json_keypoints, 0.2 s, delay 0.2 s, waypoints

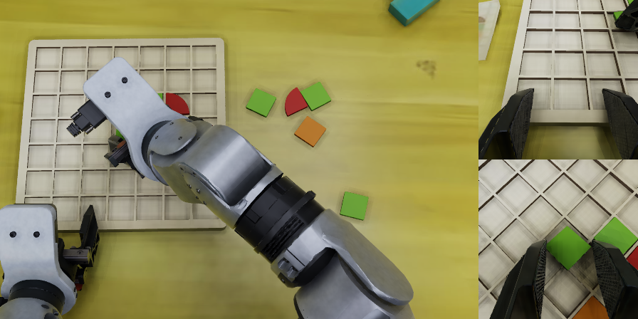R 349 101 22, 44 46 -77, 71 -70 -1, 33. L 263 164 16, 84 1 -55, 2 -100 0, 53. Camera 100 -19 705, 31 0 -95, 1 -100 0
{"right": {"points": [296.2, 45.6, 114.9, 330.0, 119.1, 22.4, 367.9, 81.9, 21.9]}, "left": {"points": [162.1, 163.1, 81.5, 263.2, 127.9, 16.0, 262.0, 201.0, 15.7]}}

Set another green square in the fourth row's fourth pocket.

{"right": {"points": [298.5, 49.7, 112.4, 336.4, 120.7, 20.5, 369.3, 88.2, 20.5]}, "left": {"points": [154.7, 161.7, 71.9, 250.8, 126.2, -0.6, 250.4, 199.3, 0.0]}}
